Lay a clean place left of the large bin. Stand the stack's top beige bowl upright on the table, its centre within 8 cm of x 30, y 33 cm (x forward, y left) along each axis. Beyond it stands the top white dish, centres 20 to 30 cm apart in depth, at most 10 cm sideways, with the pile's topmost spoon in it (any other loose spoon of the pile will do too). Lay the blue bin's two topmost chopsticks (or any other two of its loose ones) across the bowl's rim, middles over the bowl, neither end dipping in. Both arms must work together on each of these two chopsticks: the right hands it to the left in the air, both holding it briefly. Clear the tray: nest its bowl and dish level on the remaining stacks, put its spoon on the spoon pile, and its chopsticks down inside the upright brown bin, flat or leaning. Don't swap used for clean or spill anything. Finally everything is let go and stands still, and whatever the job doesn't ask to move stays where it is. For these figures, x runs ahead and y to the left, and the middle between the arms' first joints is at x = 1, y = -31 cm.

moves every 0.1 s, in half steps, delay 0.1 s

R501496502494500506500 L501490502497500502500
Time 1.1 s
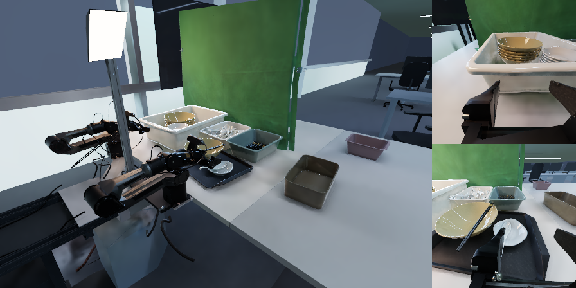C523 R492609465570527566570498428100 L384611573564529571574502433099

R501492504489500509500 L502478503492500506500
R503482508482498519485 L504460507485500510486
R504472514475498524485 L509448511482500512486
R509468520471498529479 L514440517478500517482
R512470525465496531487 L517438522475498520488
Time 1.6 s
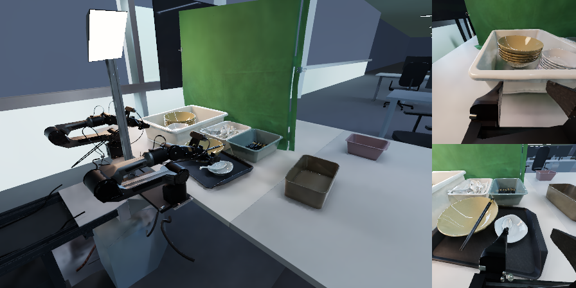C523 R492608466566540564570498429086 L384606573562536570574502433086

R514476539467494530481 L522442526476500521483
R515482548470492527487 L525448529477502523488
R520486559476490518489 L526462528485508524487
R523488566481488508495 L529472526490514524492
R522490576487484499494 L529484519498520526491
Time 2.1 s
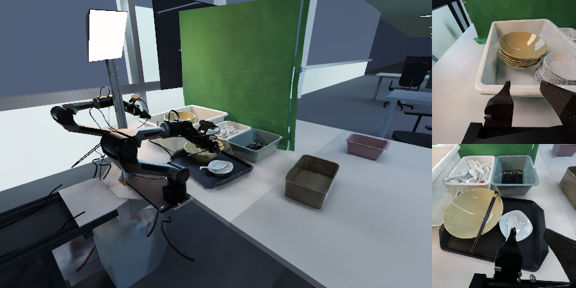C523 R495605475550567555574499433058 L388594580554556563574505433059

R522488584493482493500 L528492517505524528495
R524486590496482491494 L526498514510526529493
R526486593498480489500 L524500515514528532495
R526488596498480489494 L522500514515530533492
R526490596498480489500 L522498514517532532494
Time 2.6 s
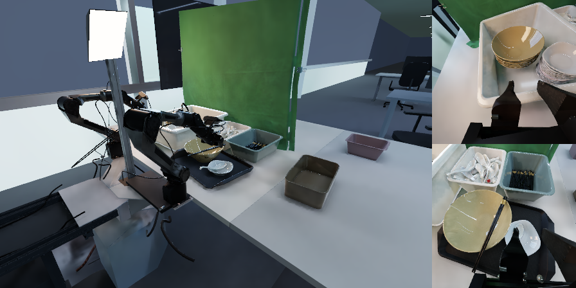C523 R498605490545570555581493442049 L394593583552563557559521422047

R525490594497478488494 L523498513516532530492
R525490594497478488500 L523500513516532530495
R523488595497478488494 L526500514516532530493
R523488595497478488500 L524500515514532532495
R523490595497478488494 L524500515514534532492
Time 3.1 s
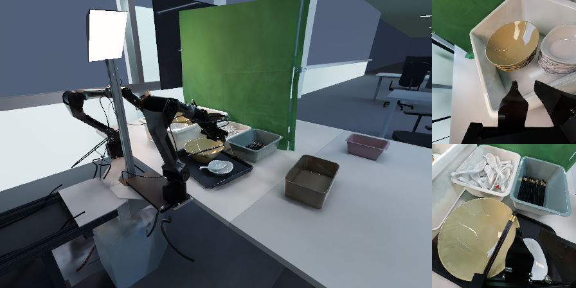C523 R503606507541571557588487454040 L398593585550568553535541416035

R521492596497478488500 L523502513513534530494
R521492596498478489494 L523502513515534529493
R520492595498478489500 L525502512515534529500
R520492595498480489500 L525502512512536528500
R520492595498480489500 L523504513513536530500
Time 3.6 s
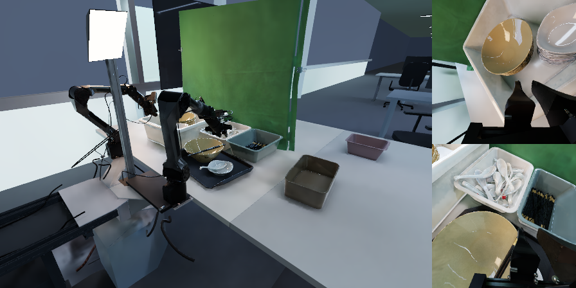C523 R507606525537571560592480468032 L402593588548573549506553416025

R522494594498480489500 L523504513513536530500
R521496592498480489500 L525504512511534527500
R519498589496480491500 L525504512511536527500
R519498589496480491500 L523504513511536527500
R517496587496480491500 L522504512511536527500
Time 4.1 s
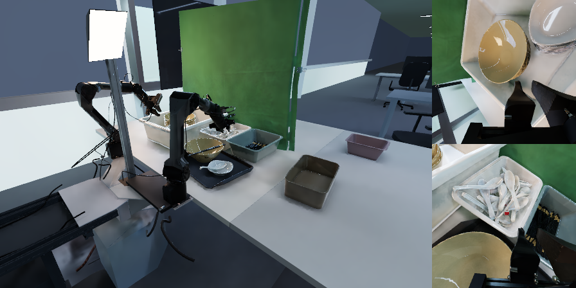C523 R512607543533570563594473481032 L406594591544578545474559423025

R515496579497482492500 L523504509508534523500
R511496563497486495500 L519502507507526517500
R509498552497488495500 L517504503504522514500
R507498543497490495500 L516502502503518512500
R507498539499490496500 L513504501502516511500
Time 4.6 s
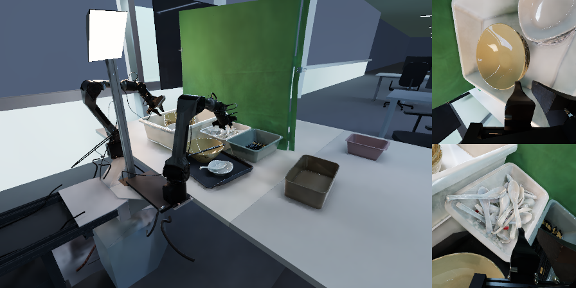C523 R515607556529571564595469491032 L409595594541581542452558434025

R506496534499492496500 L513502501501512509500
R505496528501494497500 L510502501500510507500
R504494524501494497500 L510502501499508506500
R502494525501494497500 L508502502500508507500
R502494525499494498500 L510502501502508506500
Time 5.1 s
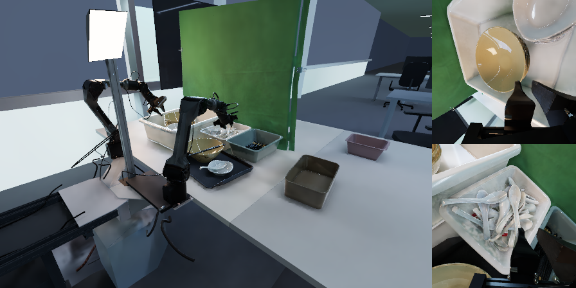C523 R516608561528571565594467496032 L410595594540582540444557439025

R504496524499494498500 L510502501502510506500
R501496519 L507502500501508504500
R502496513 L506502501499506503500
R501496509 L504502499
R500494507 L504502499
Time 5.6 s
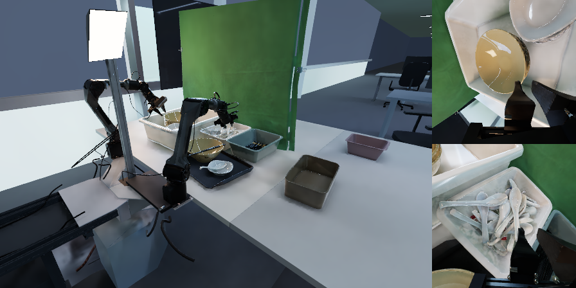C523 R517608564526571565594467498032 L411595594540583539440556443025

R500494507 L504502499
R500494507 L504502499
R501496504
hold
hold
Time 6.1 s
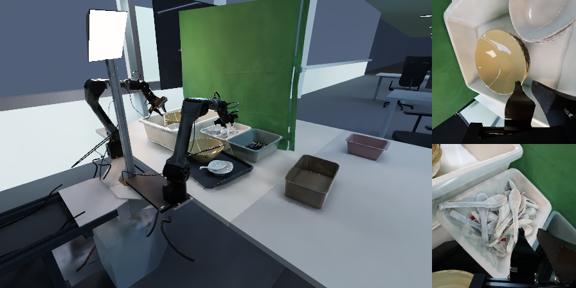C523 R517607565526571565594467498032 L412595594540583539440556443025

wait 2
R497512499 L503510501
R496524501 L507522503501500502500
R495540503499500503500 L511536505
R495554503 L514548507502500503500
R497558507 L515552512505500504500
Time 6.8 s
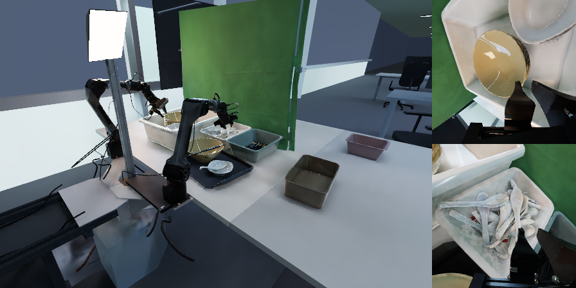C523 R517609565526571566594467499032 L413598594540583538440555442025

R499554510497500502500 L516550513505500504500
R502542513 L513540513
R503530512 L511530512
R505510511 L506516508
R504498509 L502508503
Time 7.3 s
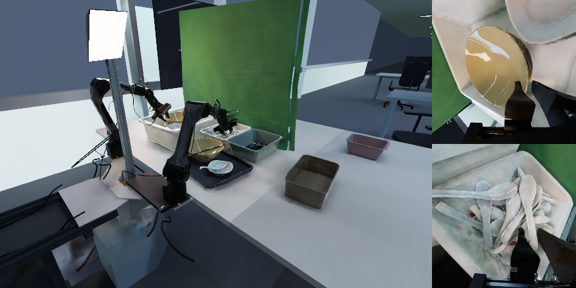C523 R516620567524574563595469500032 L416607596538584539439554442025

R503492505 L499504503
R503492505 L498504501
R502494503504500499468 L498504501
R502494503504500499468 L498504501
R503478501503500498482 L500504500503502501475
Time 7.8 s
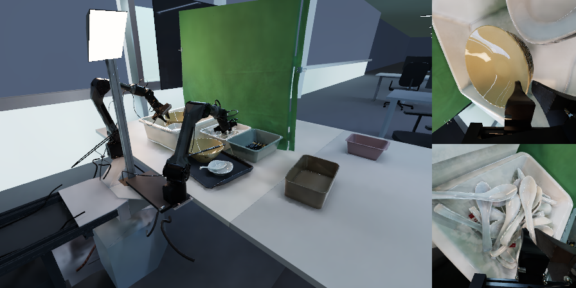C523 R516620568524573564595469500016 L416607597538584539439555442025

R502464499502500499487 L500502500503502501475
R501442497500502500488 L500480500502500499489
R501424497500500500488 L501454502
R499418496 L501424502
R500422493 L502396503
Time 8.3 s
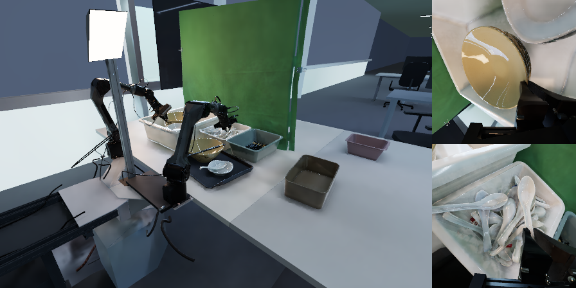C523 R516615568524573564595469500013 L415608596537585538437553442003

R500448493 L506398506506500494498
R500470493 L508414509509502492498
R503484493 L509434506508502490498
R501488494 L506444506508502490498
R501488494 L508446504508502490498
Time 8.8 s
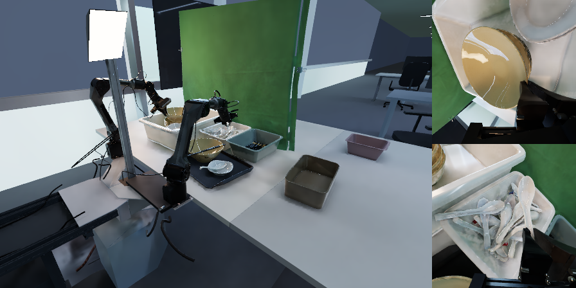C523 R516607568523573565595470500013 L415597596533587536435549441003

R501486494 L509444506509500489498
R502488496 L509444506509500489498
R501490497 L509450506508500487498
R502494499 L507456507508500487498
L507458507508500490498
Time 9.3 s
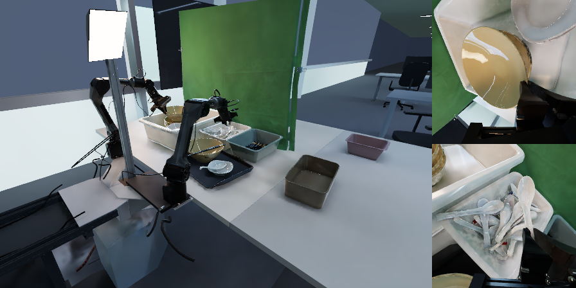C523 R516605568524573565595469500013 L415595596533587536435549442003

L509460506508500490498
L509460506508500487498
L508468504508500490498
L507478503504500492498
L505488504
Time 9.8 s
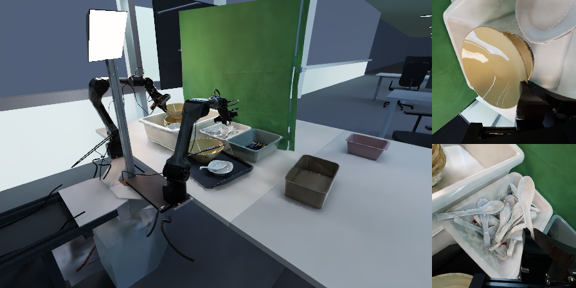C523 R516605568524573565595469500013 L415591596536585538437552443003

L504494502
hold
hold
hold
R491500497 L489496505500496500498
R481498496499500503490 L477492508500494500498
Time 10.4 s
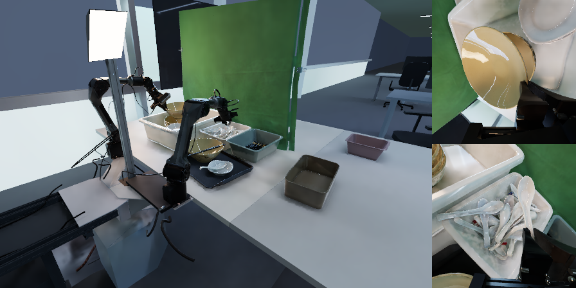C523 R516605568524573565595469500013 L416590597537584539438554443003

R466496492497500507490 L458484513500488500498
R454498490497500509490 L445480515499484503498
R441500484493498512490 L432478517498480504498
R436502483493498512490 L423476518498480504498
R430500482492498513490 L419478519496478505498
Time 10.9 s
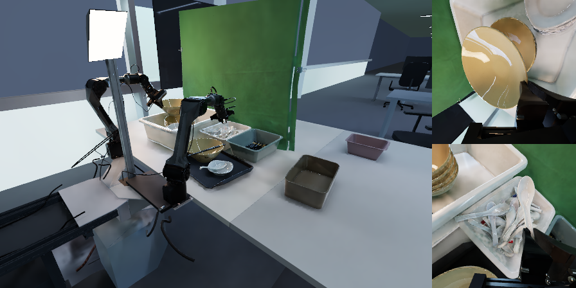C523 R509601567521573565596473500013 L407585601534583544444555438003

R427500481492498513490 L419480519495478503498
R427500481492500513490 L420486517495478503498
R429500480492500513490 L419492519495478503498
R429500480492500513490 L419498519495480503498
R431500479491498511490 L419502519496480501498
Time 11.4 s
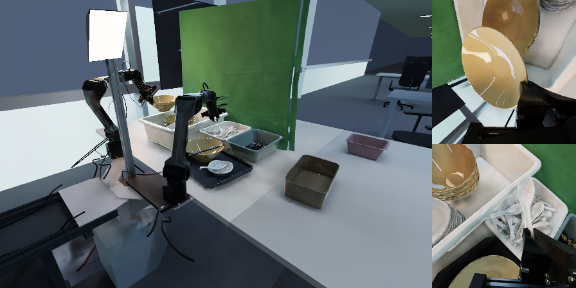C523 R495598564515577563598480501013 L390580606526584548455555429003

R429500478489498512490 L421506519496480501498
R429500478489500512490 L421510519496480501498
R429500478489500512490 L425524517494478502498
R431502479489500509490 L426536516493478500498
R431504479489500509490 L432550514493478500498
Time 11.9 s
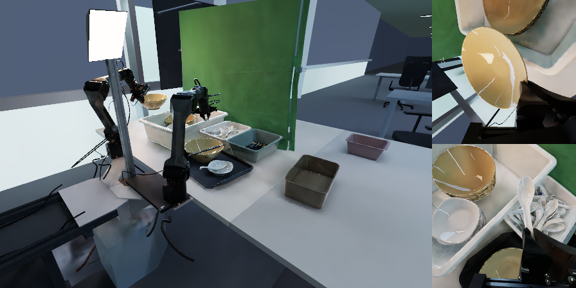C523 R482595561509580559599487502013 L375580611518583552466555424003

R431506479489500509490 L436556516494480499498
R429510478489500509490 L439562517496480501498
R429512478488500508490 L440566519494478499498
R431516479488500508490 L440568519494478499498
R432520478488500508490 L440570521494478499498
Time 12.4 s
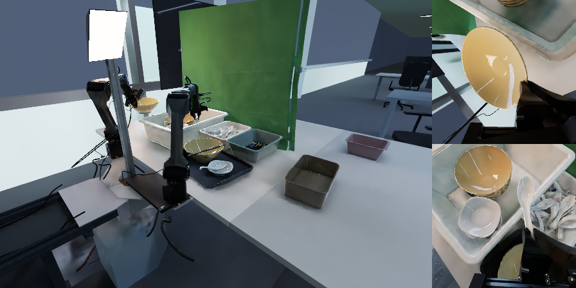C523 R467593558503583555600494503013 L359589615509584554479555419003

R432522478488502508490 L438572520494478499498
R432524478487502506490 L438572520493478497498
R432526478487502506490 L438572520493478497498
R432528478487500506490 L440572519493478497498
R434530477487500506490 L440572519493478497498
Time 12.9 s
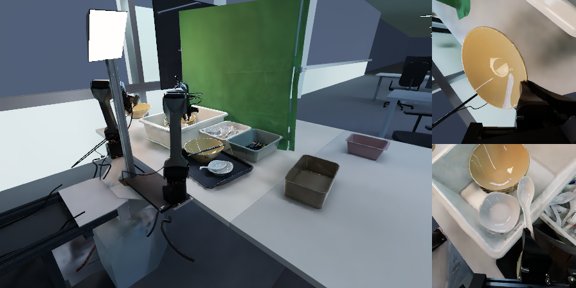C523 R454594555500586551600499502013 L347599619501584554491554416003

R435530479487500506490 L439572517493478497498
R443536480488502503490 L445572515493480497498
R456540484489502502490 L455568511494482499498
R471542488491502501490 L466558506494486499498
R482544491493500500490 L477552501495488496498
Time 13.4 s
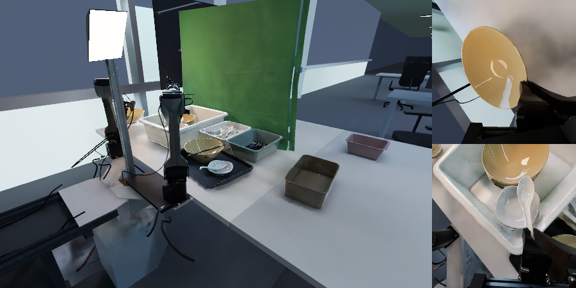C523 R440597552496588547600503501013 L334611623493584553504554416003

R487542494493500500490 L483550500493492497498
R489540498 L486548497493494497498
R490536499 L491544497493496497498
R492534498 L494538494496496498498
R494536499 L498536494496498498498
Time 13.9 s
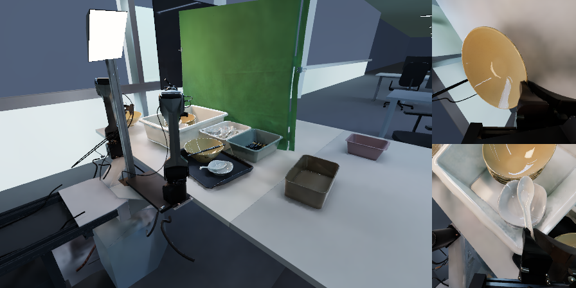C523 R438600551496589546600504501013 L331617625491585553508553416003

R497536499 L502536492493498497498
R497538499 L502538492493498497498
R497540499 L502538492493498497498
R497536499 L502534492493498497498
R497532499 L503526491493500497498
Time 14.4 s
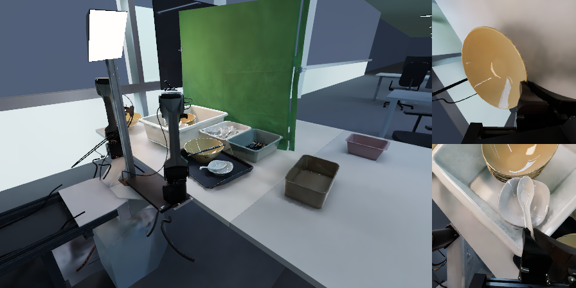C523 R438603551496589546600504501013 L330620625490584553509554416003

R497528499 L504522492493500497498
R499526498 L503520491493500497498
R499526498 L503520491493500497498
R499526498 L503520491495500496498
R499522498 L503518491
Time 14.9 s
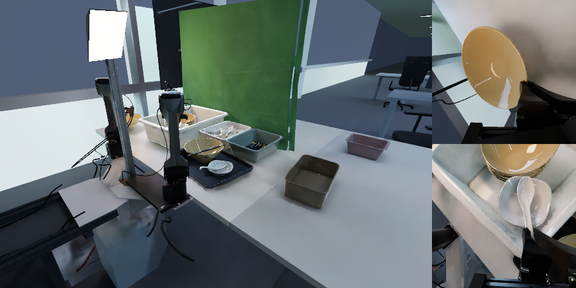C523 R438604551496589545600504501013 L330621625490585552509553416003

R499512498 L503512493
R500504500 L501506497
hold
hold
hold
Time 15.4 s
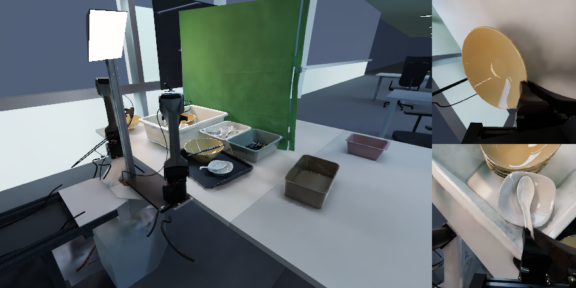C523 R437606551496590544600503501013 L330623624491586551510552415003

R500500500500500500514 L500500500500500500518
R500500500500500500514 L500500500500500500518
R501486494500500500511 L508488490499498498512
R503472491 L515480476495500496500
R508462480498504501500 L529466464493498490500
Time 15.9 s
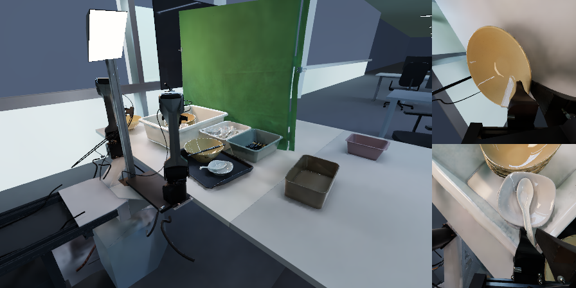C523 R438606550497590544600503501026 L330621625490584553511554417019

R512450471498508501500 L539460457493498486500
R521448459500514500500 L555460453491494480500
R528452452500518500500 L568464454490494475500
R533472442498520501500 L578468455489490469500
R537492434496522501500 L581470455488490467500
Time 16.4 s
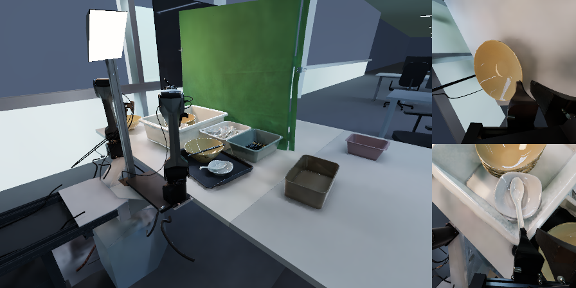C523 R440599544500590543600503494026 L337611619497584554519553418019

R539506433496524501500 L581470455488490467500
R540510434496526501500 L581470455488490467500
R541510436498526501500 L581472455485490467500
R544510439498526501500 L581472455483490468500
R544508439499526503500 L581472455480490470500
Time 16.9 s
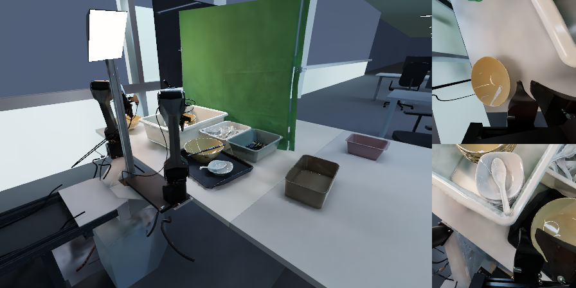C523 R447602531506592539598502479026 L352603613510585551536545418019

R544508439499526503500 L580472454478488471500
R544510439499526503505 L581478453477488472500
R544510439500526500505 L580484451477488472500
R544510439500526500500 L580496451475488473500
R544510439498526501500 L582502450474488476500
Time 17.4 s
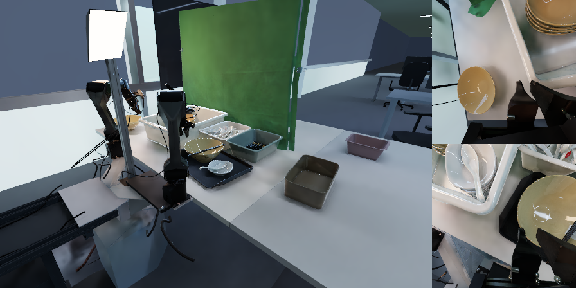C523 R455605518512593535593502463030 L368597608523586545550529419019

R545512438498526501500 L584508449473490477500
R544512437498526501500 L582510450473488477500
R543512435498526501500 L579512449472488480500
R542512438498528501500 L579512449471488481500
R542514438498528501500 L579514449470488484500
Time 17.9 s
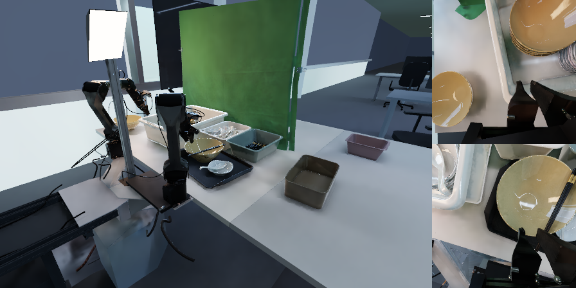C523 R463609506517594531585502448030 L384596601533587536560510421019

R543514435498528501500 L580516451468488485500
R542516433498526501500 L579518452467488486500
R542514433497526499500 L577518453466488489500
R540516434497526499500 L577518453466488492500
R542516433496526501500 L577518453466488492500
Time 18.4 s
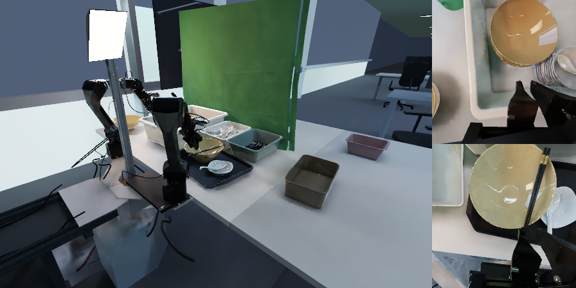C523 R470612495521594527576502435030 L399597594541587527566492425019

R540518434496526501500 L574518455467488493500
R536518439496524501500 L566518458469488497500
R527514451497518502500 L550516467474492498500
R522510461498516501500 L540514470477494501500
R518508469498512501500 L535514474479496502500
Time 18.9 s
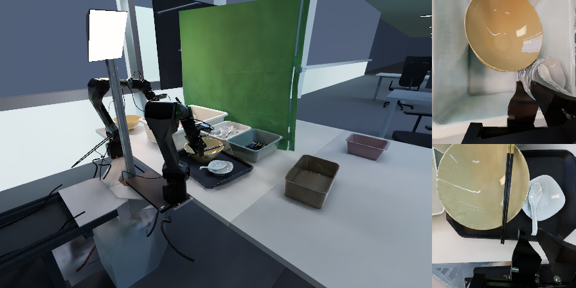C523 R478616483525595521564500423030 L415598587545588514571474435019

R513508472498510501500 L531514474482496502500
R510506476498508501500 L522516476483496504500
R508504480498506501500 L516514477486498504500
R508504483500506500500 L513514479487500506500
R508504483500506500500 L513514479487500506500
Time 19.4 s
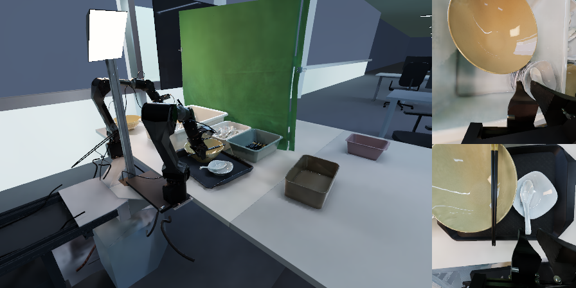C523 R480617479526595519560500420030 L421599585546588510573468439019

R508504483500506500500 L513514479487500506500
R509504484500508500500 L512514478486500504500
R507502488 L508514480489500505500
R504500492 L502514482490502507500
R503498493 L497514485493502507500
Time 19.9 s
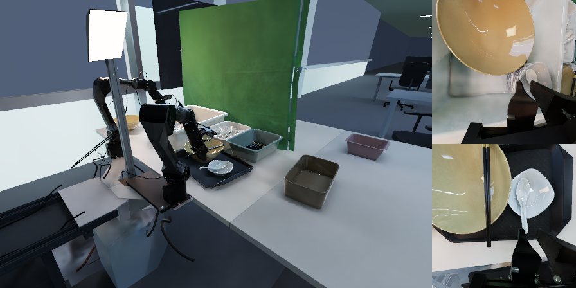C523 R481618477526595517557499418030 L424599584547588508574466442019

R503498493 L496514486493504507500
R504498495 L494514484493504507500
R502500496 L494514484493504507500
L495512489494502506500
L496508493
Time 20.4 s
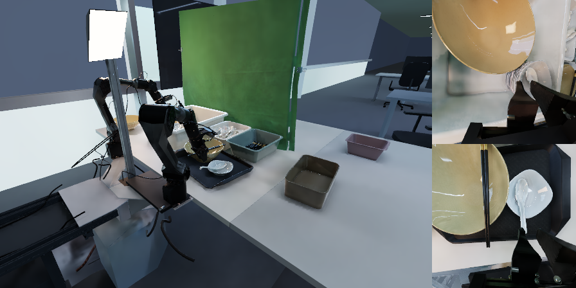C523 R482618476527595518556500417030 L424600583546589506574466442019

L498506497
hold
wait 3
R500512500501500502500 L499512498
R502522499 L501522497500502500500
R502538503502498503500 L503534498
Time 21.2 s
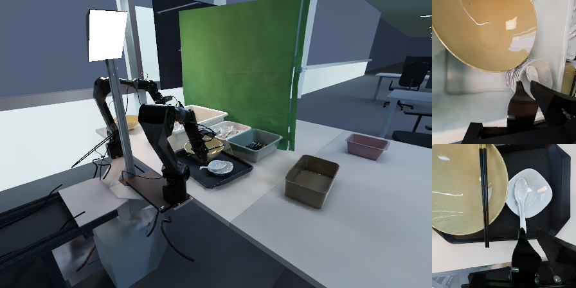C523 R482619476527595517556499417030 L424601582545589504574466442019

R504548509505496504500 L510540501502502499500
R506552513505496504500 L514540500
R504552514502496503500 L519540499
R503542515 L517530500
R502534513 L516524502
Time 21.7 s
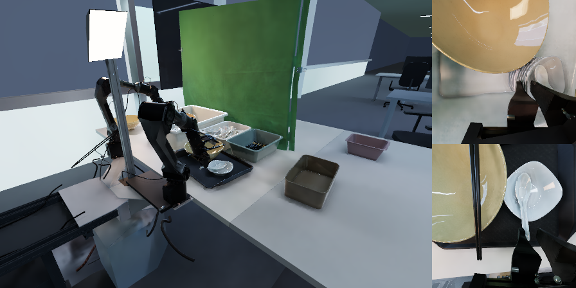C523 R483626476526595520556502417030 L424608581543590504574467442019

R502520511 L511512502
R502510506 L508504502
R501506504 L504502502
R501506504 L503502501
R501506504501500502470 L503502501
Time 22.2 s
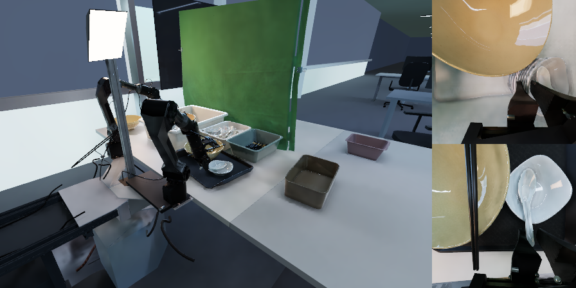C523 R483630477525595520558502418030 L426611581544590504574466442019

R499504503501500502470 L504502502
R499484503501500502484 L503500501502502499480
R498464501498500501487 L501500502500502500480
R498436501498500501487 L500494500497504495492
R499414503502500499487 L498488501494504492492
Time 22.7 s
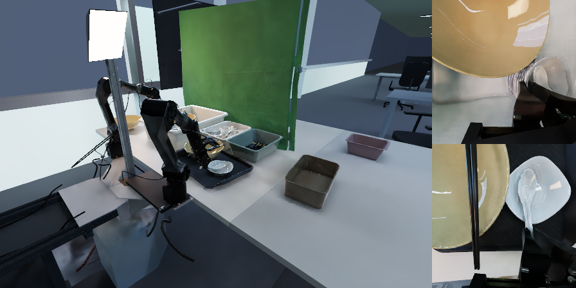C523 R484629477524595519557502418013 L427611581545589504573465441008

R498432504 L497490499493504493493
R497440502 L496482498489506488493
R497440502 L496472498485508481494
R495452503 L497460495482512473494
R495468503 L500456493480512470495
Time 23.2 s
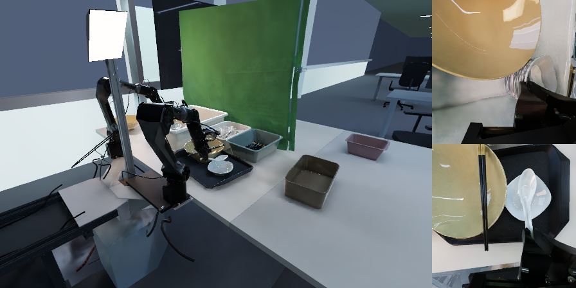C523 R484617477525595518556501417013 L427608581553584496567455441005

R495482503 L502460492483512475496
R495486503 L502464492486510478500
R496486505 L501468494488510482500
R496486505 L503468493488508482500
R496490505 L504468495491508482498
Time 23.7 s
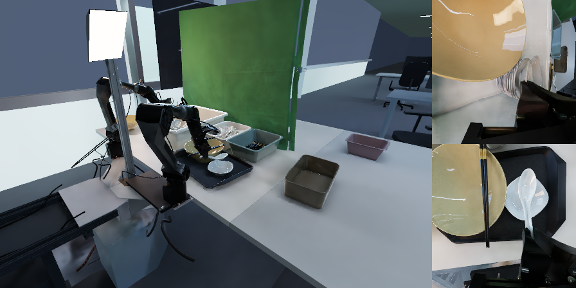C523 R484615477525595518556501417013 L426603581565575485556440443002

R498494504 L504466495491506482498
R498496501 L505464497491508482498
L505468497493506486498
L505474497495504489498
L502480496497502492498
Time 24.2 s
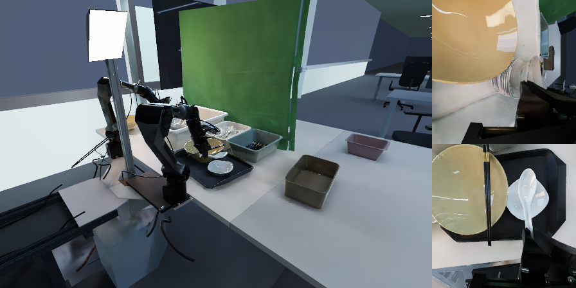C523 R484614477525595519557502418013 L427600581570568479549432445002

L503482498498502494498
L502484496
L502486496
L502488496
L502490499
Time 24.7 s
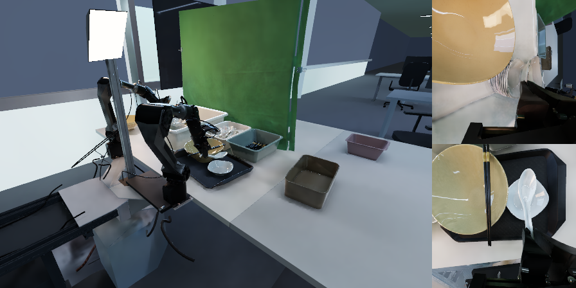C523 R484614477525595519557502418013 L427599580571566477547431445002

L500492500
L500496500
hold
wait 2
R504496509500498500490 L493496512501496502498
R507492517500494500490 L490494524501490502498
